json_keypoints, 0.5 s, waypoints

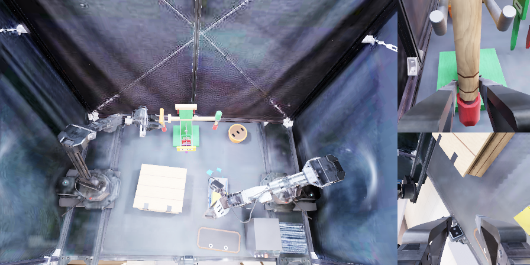R -127 -66 156, -23 72 -66, 47 -51 -72, 33. L 323 166 138, 4 -97 -26, -100 -4 0, 18. Camera -228 18 1229, 42 -4 -91, 1 -100 5
{"right": {"points": [-98.9, -152.3, 234.7, -139.4, -52.8, 174.9, -114.2, -80.1, 136.4]}, "left": {"points": [317.9, 282.0, 168.9, 304.2, 165.4, 137.8, 341.8, 167.0, 137.9]}}

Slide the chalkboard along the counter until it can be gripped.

{"right": {"points": [-154.9, -187.1, 226.7, -213.3, -129.3, 134.5, -169.0, -157.4, 107.6]}, "left": {"points": [317.1, 278.3, 157.3, 295.2, 161.6, 125.8, 347.9, 163.7, 125.3]}}
